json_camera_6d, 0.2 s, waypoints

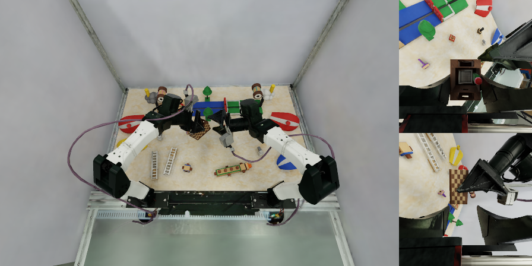R 59 -42 842, -93 13 35, -33 -71 -63, 71. L -5 -28 869, 76 -1 65, 62 30 -73, 66. Camera 972, -4 -49 -87
{"right": {"position": [0.059, -0.042, 0.842], "rotation": [-0.162, 0.697, -0.699, -0.332, -0.705, -0.626], "gripper": 0.071}, "left": {"position": [-0.005, -0.028, 0.869], "rotation": [0.188, -0.955, -0.231, 0.621, 0.297, -0.725], "gripper": 0.066}}

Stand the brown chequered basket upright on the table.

{"right": {"position": [0.090, -0.029, 0.844], "rotation": [-0.271, 0.577, -0.770, -0.296, -0.811, -0.504], "gripper": 0.071}, "left": {"position": [-0.005, -0.028, 0.869], "rotation": [0.184, -0.953, -0.241, 0.622, 0.303, -0.723], "gripper": 0.025}}
